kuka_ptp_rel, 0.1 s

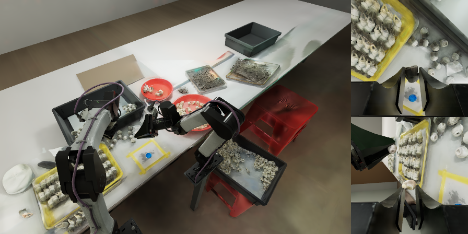R joints 9 76 21 35 -41 61, 285 -67 125, 60 76 -26, 6 -36 -93, 18. L joints -38 110 99 -65 -31 -71, 359 44 146, 49 27 -83, 58 -81 8, 23. Camera -211 120 837, 50 -42 -76, -65 -76 0

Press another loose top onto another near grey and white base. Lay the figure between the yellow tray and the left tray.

R: PTP_REL {A1 2.22, A2 4.12, A3 0.98, A4 4.50, A5 0.61, A6 0.18}
R: GRIP(0.0)
L: PTP_REL {A1 0.00, A2 0.74, A3 1.08, A4 -1.63, A5 -0.58, A6 -2.66}
L: GRIP(0.0)
